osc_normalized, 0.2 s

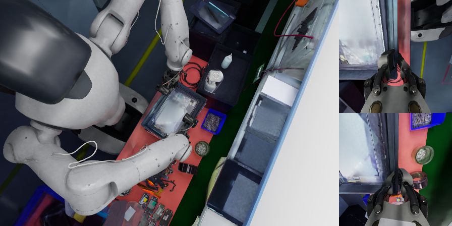R 434 61 195, 3 31 -95, 100 -9 0, 6. L 238 258 195, -3 -38 -92, -100 9 0, 7. Camera 417 -51 1098, -11 21 -97, 88 47 0

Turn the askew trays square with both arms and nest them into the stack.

[0.023, 0.033, 0.001, -0.001, 0.002, 0.083, 0.99, -0.031, -0.032, 0.003, -0.005, -0.003, 0.077, 1.00]
